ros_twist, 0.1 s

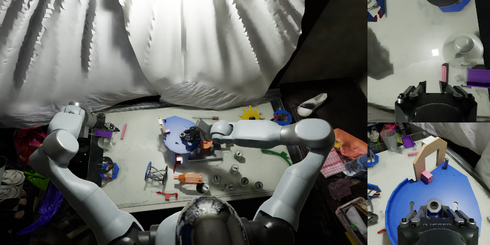R 498 21 154, 35 56 -75, 87 -50 3, 30. L 569 391 119, 14 -39 -91, 22 91 -35, 29. Camera 14 46 1230, 46 -3 -89, -8 -100 0

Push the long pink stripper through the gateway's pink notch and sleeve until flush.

right_twist: {linear: {x: -0.015, y: -0.174, z: 0.023}, angular: {x: -0.10, y: 0.02, z: -0.38}}
right_gripper: {position: 0.000}
left_twist: {linear: {x: 0.000, y: 0.000, z: 0.000}, angular: {x: 0.00, y: 0.00, z: 0.00}}
left_gripper: {position: 0.028}
